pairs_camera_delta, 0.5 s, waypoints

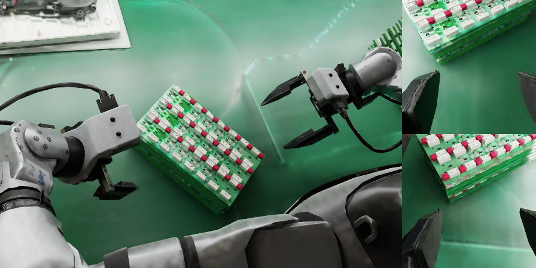R 122 -17 848, -87 47 12, -42 -86 27, 72. L -106 39 729, 49 11 86, 40 85 -33, 71. Camera 724, 33 -44 -84

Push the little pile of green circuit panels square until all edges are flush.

R: position x=+17 y=-6 z=+3 rotation rx=-3.6 ry=+0.4 rz=+5.1 grip=-1 | L: position x=-13 y=-6 z=-10 rotation rx=+1.2 ry=+3.5 rz=+1.6 grip=+1
